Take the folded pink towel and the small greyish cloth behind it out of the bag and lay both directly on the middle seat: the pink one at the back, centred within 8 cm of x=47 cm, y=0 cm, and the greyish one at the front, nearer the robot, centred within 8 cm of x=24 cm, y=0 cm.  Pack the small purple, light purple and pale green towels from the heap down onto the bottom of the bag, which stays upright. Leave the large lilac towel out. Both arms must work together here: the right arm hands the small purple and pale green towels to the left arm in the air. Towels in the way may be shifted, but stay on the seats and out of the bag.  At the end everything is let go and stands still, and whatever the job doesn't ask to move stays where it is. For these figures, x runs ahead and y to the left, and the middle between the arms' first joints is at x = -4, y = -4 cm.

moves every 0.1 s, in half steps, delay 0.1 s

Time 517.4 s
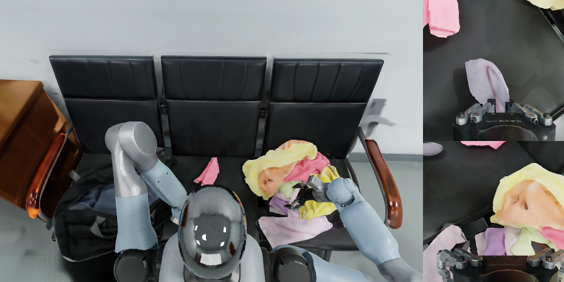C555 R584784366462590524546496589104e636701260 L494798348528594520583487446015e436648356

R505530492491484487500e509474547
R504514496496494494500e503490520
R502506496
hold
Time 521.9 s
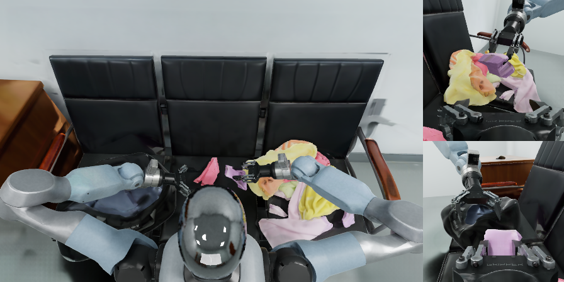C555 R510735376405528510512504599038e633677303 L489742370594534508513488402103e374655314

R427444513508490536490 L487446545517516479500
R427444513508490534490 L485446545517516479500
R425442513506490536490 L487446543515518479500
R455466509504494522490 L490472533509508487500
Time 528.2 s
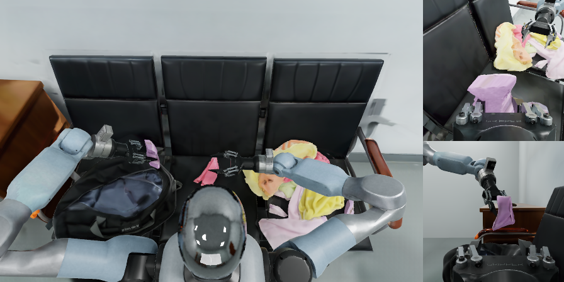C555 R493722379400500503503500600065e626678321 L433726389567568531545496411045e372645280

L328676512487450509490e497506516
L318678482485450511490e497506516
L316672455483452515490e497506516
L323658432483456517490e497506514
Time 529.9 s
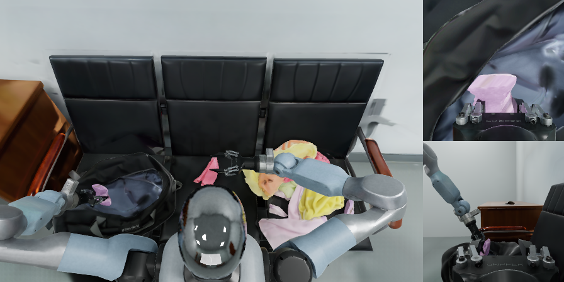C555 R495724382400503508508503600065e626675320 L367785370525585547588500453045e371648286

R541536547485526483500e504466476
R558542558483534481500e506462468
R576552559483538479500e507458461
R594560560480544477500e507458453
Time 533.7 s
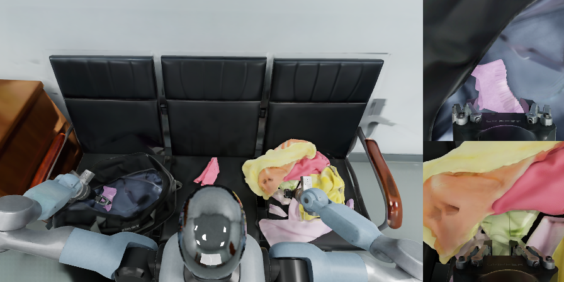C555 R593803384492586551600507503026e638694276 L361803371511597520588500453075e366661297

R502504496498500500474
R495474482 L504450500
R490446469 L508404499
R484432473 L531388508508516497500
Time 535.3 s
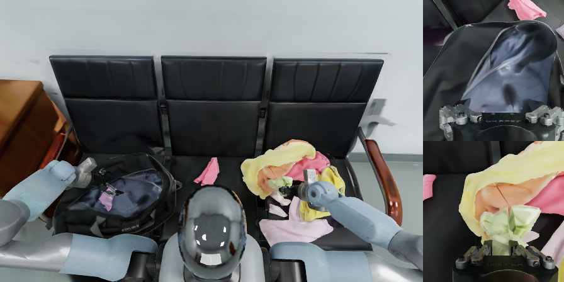C555 R574772375471585543596526514026e633664272 L397759374540587529553504415100e378637282

R424440505494480526490 L587442506515534489500
R420440505496480528490 L587442508517534489500
R418440508496482528490e504504524 L587444506517534489500
R418440506494482528490e500498534 L589444506515534487500
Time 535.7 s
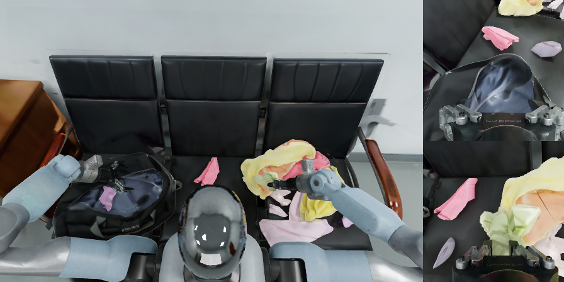C555 R557761374449579533586546524026e634665275 L414748375554580527532511406100e378638279

R422442503494480528490 L589442506515534487500
R420442504494482530490 L587444508517534489500
R418442506494482530490e490474557 L587444506517534489500
R420442504494480526490e477446572 L586444504517536489500
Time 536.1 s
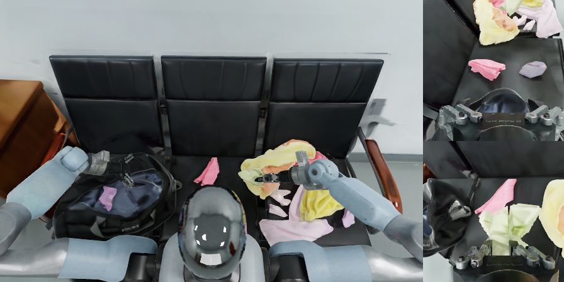C555 R540749374429567521570564532026e633665284 L432736376566572522510520403100e375642280

R422446503494480526490 L586446504515536489500
R420446502494480528490 L587446506515534489500
R418446502494482528490e458446583 L585446506515534489500
R418444504494482528490e446438590 L585446506515534489500
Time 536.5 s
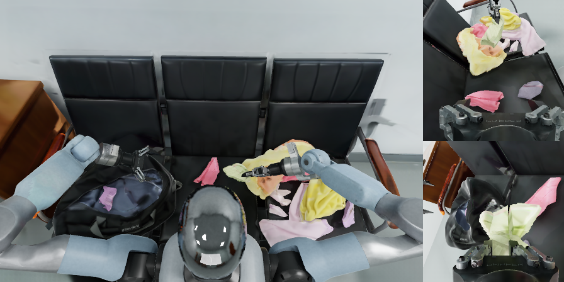C555 R523738374414551507550578537026e628657298 L450725377576564511487531406100e372646286

R422446499494480526490 L585446508515534487500
R422446501492480529490 L585448506515534487500
R418444502494480528490e442478588 L583450506515534489500
R416444502494480528490e432474589 L585448506515534491500
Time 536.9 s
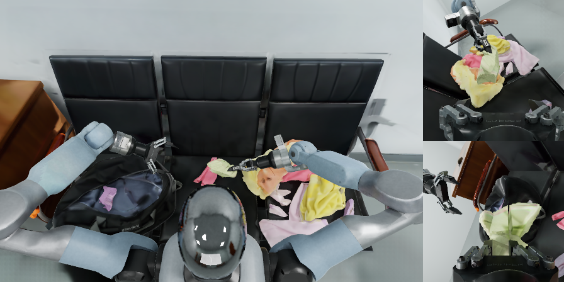C555 R509728373407535494530588538026e620651312 L465715378582557500471542414100e373646296

R450470499497488514490 L550472505510520495500e507508542
R484492503 L514494503e491518513
R498496502
R498496500
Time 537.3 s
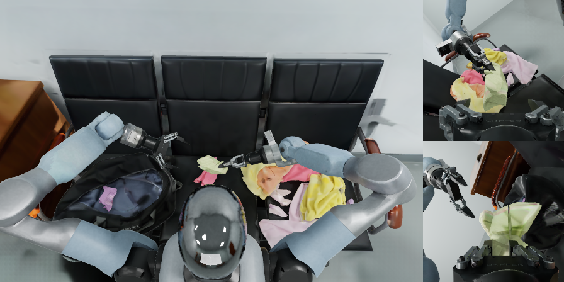C555 R501723373404526487520591537026e612648322 L473710378584555494463548421100e375646303

R498496500
R498496500
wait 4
L512508501e504496506
L540526505500498500500e516488525
L576550503e529480546
L600568491e541480565
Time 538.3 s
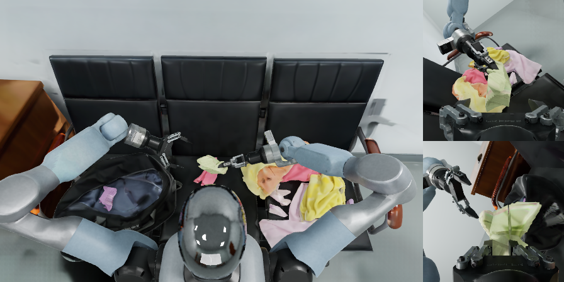C555 R501722373404526487520591538026e612648322 L481714381584554496464549420100e378644308

L607574481e545484571
L592566474e540490563
L562544474e529496542
L527520484e513498519
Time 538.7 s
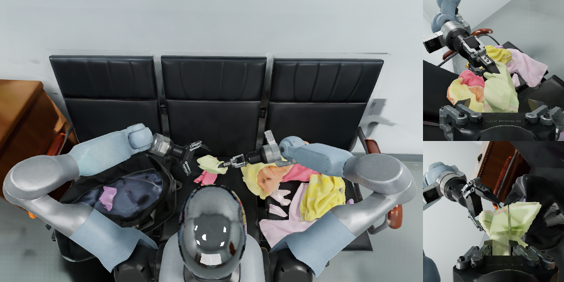C555 R501722373404526487520591538026e612648322 L497725378584555495464548420100e384642318

L508506493
hold
hold
hold
L500500498500500500460
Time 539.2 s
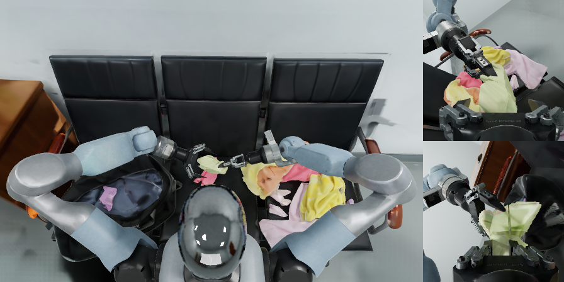C555 R501722373404526487520591538026e612648322 L499727377584555495463548420100e386642320

L500500500500500500460
L500498500500500500460e490514501
L500498500500500500460e490514501
L500498500500502498460
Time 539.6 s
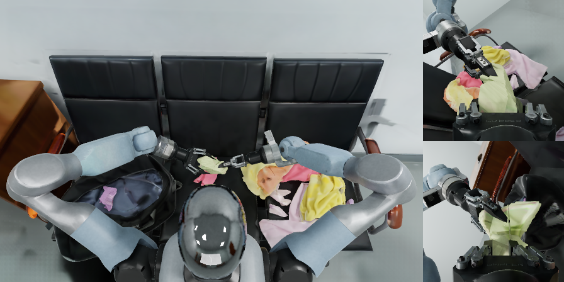C555 R501723373404526487520591538026e612648322 L499727377584555495464548420050e385642320

L500500498500502500460
L500502496498500500460
L500502496498500500460
L500500496500502500460
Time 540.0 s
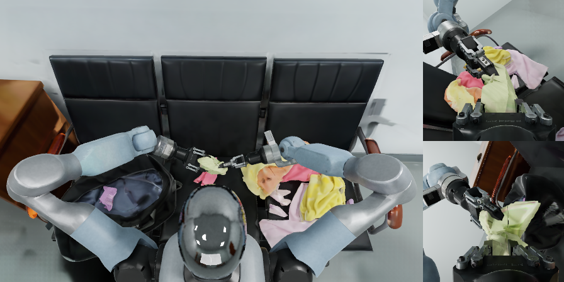C555 R501723373405527487520590538026e613648322 L499727378584554495464548420044e385643320

hold
R500498502500500502540
R500496502500500502540
R500500500500500500540e486486505
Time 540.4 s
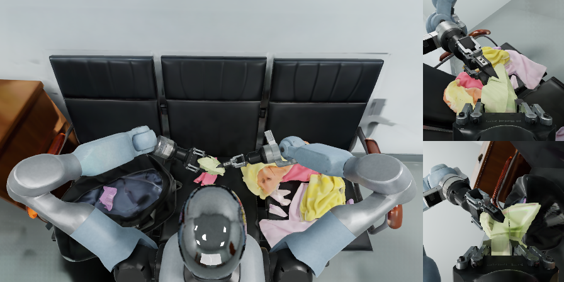C555 R501721374404525487519591538049e612648322 L499727376583555494463548420044e385643320

R502506498500500498530e484484505 L500498504
R502506496500498498517 L500498504
R500502496498500500509 L500500504
hold
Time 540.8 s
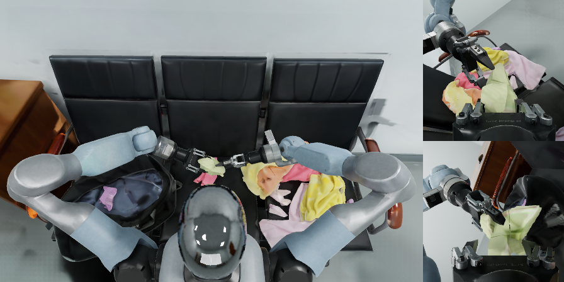C555 R501722374404526487519591538079e611646322 L499727376584555493463548421044e385643320

hold
hold
hold
hold
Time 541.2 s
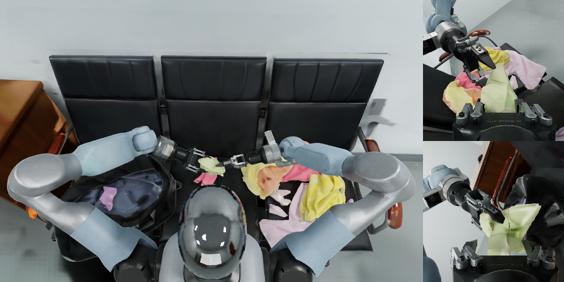C555 R501722373404526487519591537079e611646322 L499727377584554494463548421044e384643319

L462476501490488503490
L422452499480476505490
L404436503480470505490
L406436500480470505490
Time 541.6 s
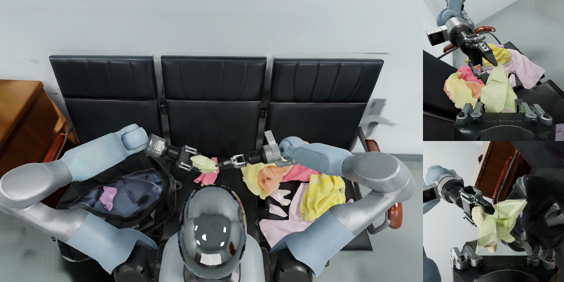C555 R501722373404525487519591537079e611646323 L487720377582557499473537411044e379644308

L408436498478470506490
L406436500480472505490
L404436503480472503490
L404436503480470503490
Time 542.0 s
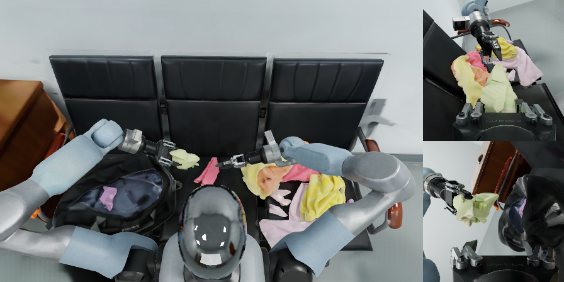C555 R501722373404526487519591537079e611646323 L468708376579560505491520403044e373645291

L404436503480470505490
L404434503480470505490
L402436505478470506490
L402436505478470506490
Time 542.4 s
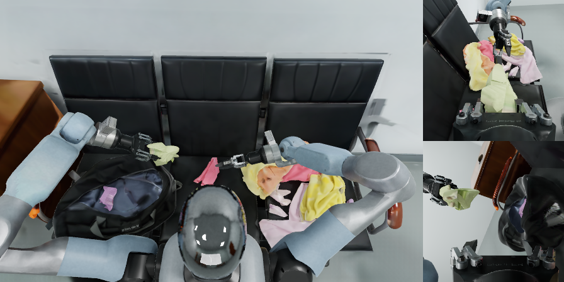C555 R501722373404526487519591537079e611646323 L449697375575565511511504401044e373644280

L440460504490480505490
L478484504500492502490
hold
hold
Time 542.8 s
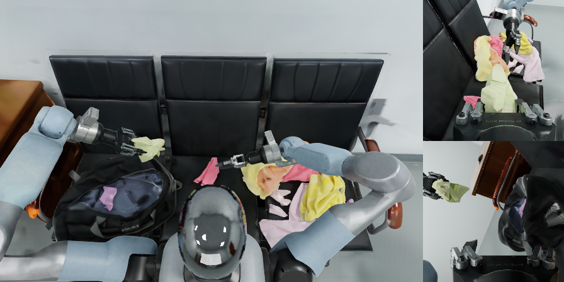C555 R501722373404526487519591537079e611646323 L441692376573567514519500402044e375642276

hold
L489522509498498502490e499502508
L456588531499494510490e488514525
L415672550497492518490e475532546
L389742542492492525490e468550558
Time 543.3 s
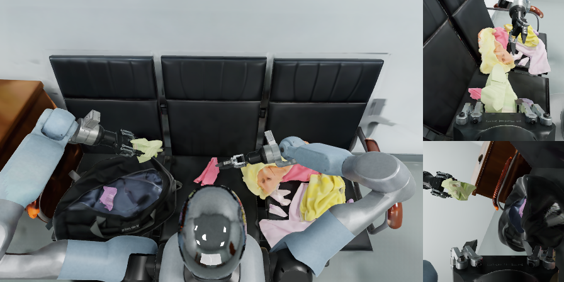C555 R501722373404526487519591537079e611646323 L432708382567572517522503403044e373645280

L383780514490494527490e464562561
L392784475488498525490e468568552
L412758442487504519490e471566540
L439702432489506513490e478554530
